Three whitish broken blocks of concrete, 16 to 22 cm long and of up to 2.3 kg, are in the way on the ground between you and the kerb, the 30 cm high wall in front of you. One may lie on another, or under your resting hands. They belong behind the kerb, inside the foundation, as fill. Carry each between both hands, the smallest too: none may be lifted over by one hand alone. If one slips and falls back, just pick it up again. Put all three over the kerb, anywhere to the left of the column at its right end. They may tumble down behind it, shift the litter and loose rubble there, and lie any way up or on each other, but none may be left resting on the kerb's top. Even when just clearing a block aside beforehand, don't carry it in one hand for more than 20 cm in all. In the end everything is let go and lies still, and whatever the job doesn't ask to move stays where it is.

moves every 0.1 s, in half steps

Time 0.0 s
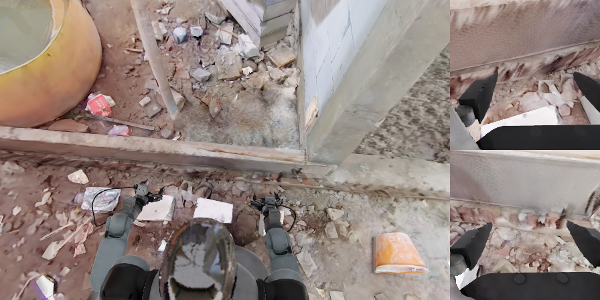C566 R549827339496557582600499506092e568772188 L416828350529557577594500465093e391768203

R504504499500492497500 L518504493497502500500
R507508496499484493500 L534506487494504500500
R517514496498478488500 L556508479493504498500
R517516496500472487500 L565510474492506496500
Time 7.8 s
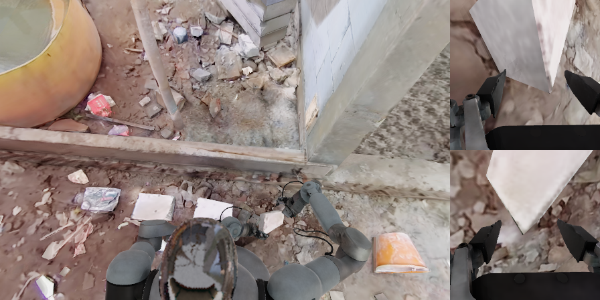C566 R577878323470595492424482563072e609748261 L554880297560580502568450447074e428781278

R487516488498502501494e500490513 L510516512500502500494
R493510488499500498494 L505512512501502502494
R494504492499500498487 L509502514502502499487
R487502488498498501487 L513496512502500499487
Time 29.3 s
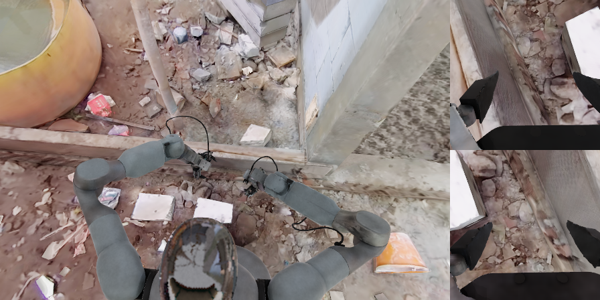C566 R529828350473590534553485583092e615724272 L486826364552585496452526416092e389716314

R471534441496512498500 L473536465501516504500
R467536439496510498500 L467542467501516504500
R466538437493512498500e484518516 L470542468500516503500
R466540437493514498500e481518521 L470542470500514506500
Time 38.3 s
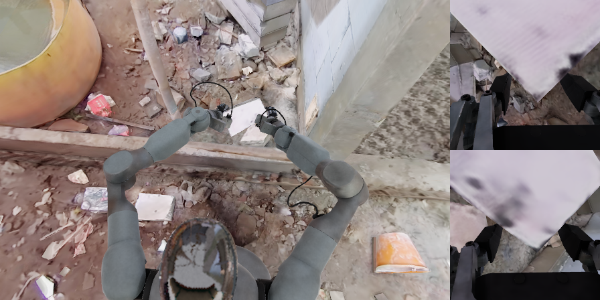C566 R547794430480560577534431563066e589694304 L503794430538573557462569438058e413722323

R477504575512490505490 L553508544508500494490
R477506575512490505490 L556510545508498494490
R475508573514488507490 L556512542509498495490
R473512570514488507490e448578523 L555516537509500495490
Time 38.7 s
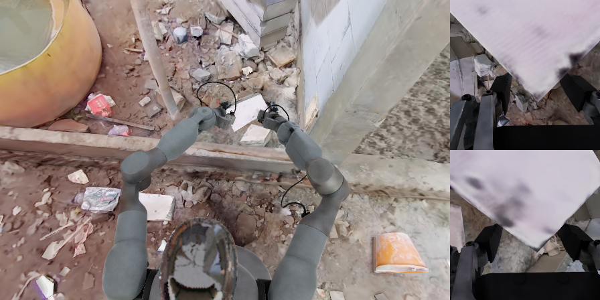C566 R550801442476556579531428561066e581707309 L506801440535570562465571440058e425727324

R472518566511490507490 L557522533508500494490
R476512552509492505490 L549516524506500495490
R479502541509494505490 L543506516506502495490
R505490527507498505527 L513488512503502495535
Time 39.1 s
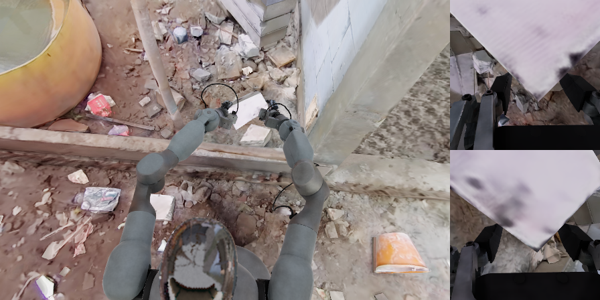C566 R551807450473554580529426560068e572720311 L508807446533568565466573441061e435730324

R530486514505502503527 L485480510502502496535
R528484508504502502522 L485478510500500497528
R526474499496502501508 L482464507494500500510
R519456495488500502500 L487450498487500500500
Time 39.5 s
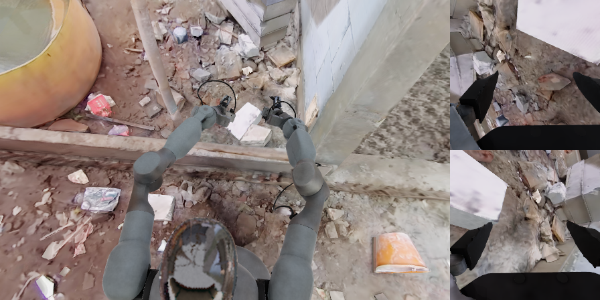C566 R555803450472555579531427561092e573719311 L505803446535570563466571439092e433727325

R515432487479502502500 L488428492480500501500
R508430475471502503500 L495426478473500502500
R496452485484500503500e522462495 L500452487484500500500
R497482497e512496495 L501478502
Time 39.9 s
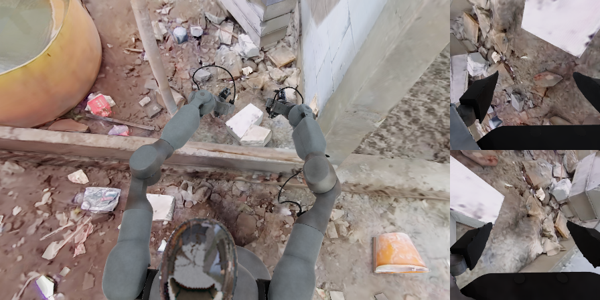C566 R556792448472564572532436570092e578708311 L504792443534578553466563430092e433719327

R498510494 L497504497
R500510494
R503504497
R504504499
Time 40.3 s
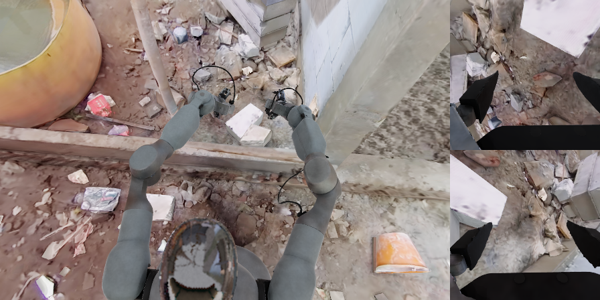C566 R556793447471564571532437570092e578708310 L504792443534578553466563430092e433719327

R504502499
hold
hold
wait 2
R487500488497498500500 L483500486496496498500
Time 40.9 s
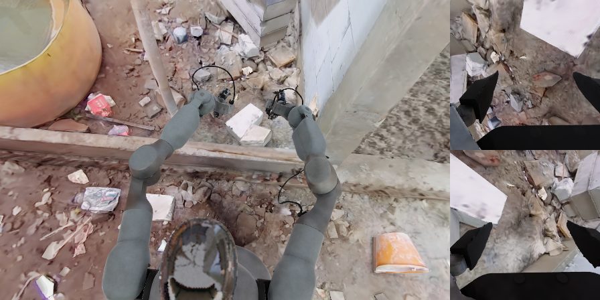C566 R556793447471565571532437571092e579708310 L504792443534578553466562429092e431719326

R472500474 L469502469495494497500
R459498461496498501500 L458504457493492495500
R452504452494496502500 L464506444492494496500
R449504452494496502500 L465504443493494495500
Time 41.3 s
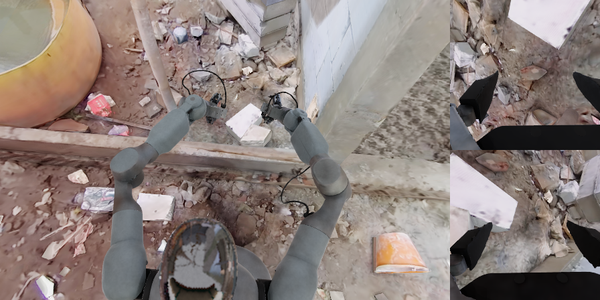C566 R549793439471566569532439572092e584703307 L493793435532580551473559424092e416721324

R449506452493496501500 L464504444492494494500
R449504452494496502500 L461510444491494495500
R450504453494496502500e522490486 L462508446492492496500
R454506452494496502500 L462512446493492495500
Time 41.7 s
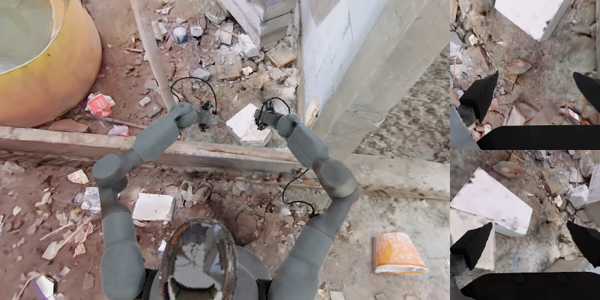C566 R540794430469569565531442576092e588699305 L483795424531582548480555419092e402722319

R449504454494496502500 L461514444492494494500
R450506453494496502500 L458516447492492494500
R450504453494496502500 L458514450493492495500e449522464
R454506452494498502500 L459518448492492496500e452522465
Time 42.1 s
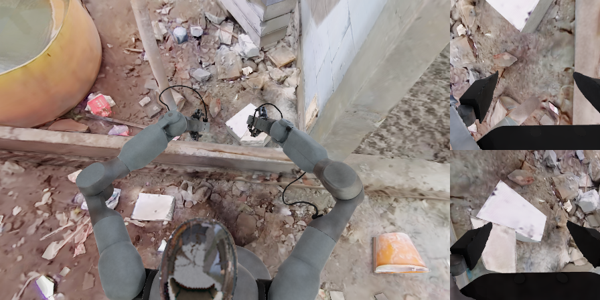C566 R531796421467571562530446578092e590697303 L473799413531584545488550415092e390725312

R451506455496496501500 L459520448491492495500
R450508453496496501500e512506493 L459518451492492494500
R453508453494498502500e512510493 L456520451493492495500
R453510453494498505500 L458522450492492496500
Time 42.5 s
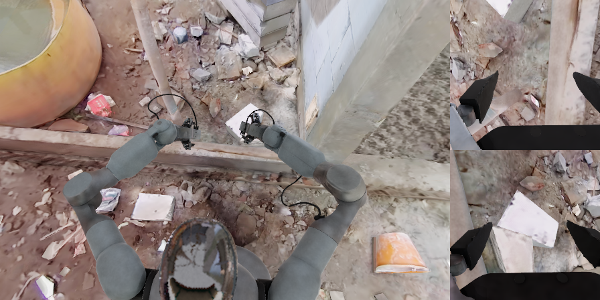C566 R522797413466573559530449580092e592698302 L463804403531586542495545411092e381727304

R452512452494496502500 L459522451491492495500
R454516452494496502500 L459524454492490494500
R453514453494496502500 L454526455493490495500
R453514453494498502500 L457526452492492496500
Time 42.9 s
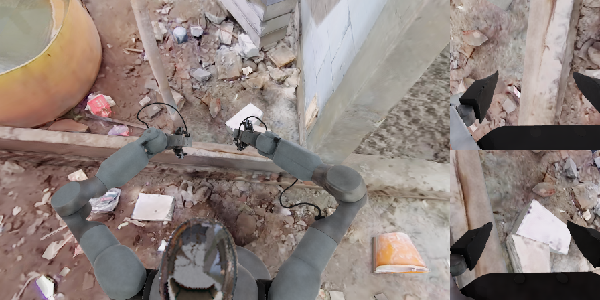C566 R514800404464575556529452583092e593698302 L454809393531587538503539408092e373728296

R452516452494498502500 L457526452492492496500
R450518450494496502500 L457526455493490495500
R452520452493496501500e498520501 L456530454493490495500
R451520455493496501500e497522503 L456530454492490496500
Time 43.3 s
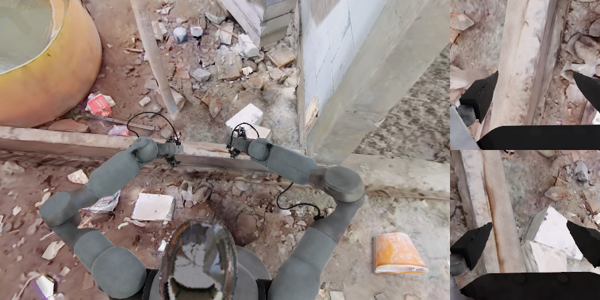C566 R506803395463577552528455585092e592700302 L444815384531588535511533406092e366728288

R450520453494496502500 L459528454492492496500
R453522453494496502500 L457528455493492495500
R452524452494496502500 L457530455492490494500
R454524455494498502500 L456532454491490495500
